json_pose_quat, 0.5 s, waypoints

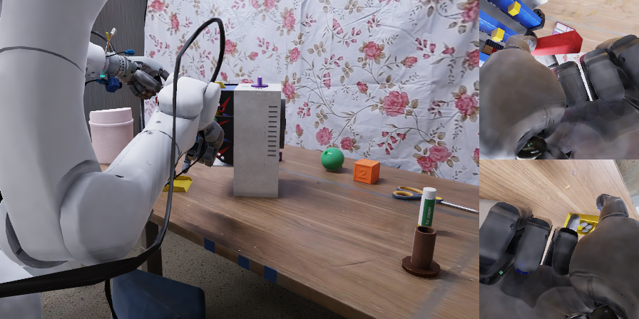R 329 11 103, -9 28 -96, -98 -18 3, 32, tips -59 -147 230, -56 -188 230, -25 -142 131, -7 -151 124, 12 -154 121. L 469 175 234, 39 -50 -77, 79 61 1, 14, tips -51 153 224, -51 176 225, -20 145 129, -1 149 123, 18 154 119. Camera -250 -674 394, 72 63 -28, 66 -75 0
{"right": {"position": [0.329, 0.011, 0.103], "rotation": [0.081, -0.759, 0.633, 0.124], "gripper": 0.032, "thumb": [-0.059, -0.147, 0.230], "index": [-0.056, -0.188, 0.230], "middle": [-0.025, -0.142, 0.131], "ring": [-0.007, -0.151, 0.124], "little": [0.012, -0.154, 0.121]}, "left": {"position": [0.469, 0.175, 0.234], "rotation": [0.304, 0.416, 0.845, -0.144], "gripper": 0.014, "thumb": [-0.051, 0.153, 0.224], "index": [-0.051, 0.176, 0.225], "middle": [-0.020, 0.145, 0.129], "ring": [-0.001, 0.149, 0.123], "little": [0.018, 0.154, 0.119]}}

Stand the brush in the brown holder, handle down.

{"right": {"position": [0.335, -0.040, 0.129], "rotation": [0.123, -0.708, 0.662, 0.212], "gripper": 0.031}, "left": {"position": [0.416, 0.253, 0.228], "rotation": [0.318, 0.441, 0.821, -0.174], "gripper": 0.000}}
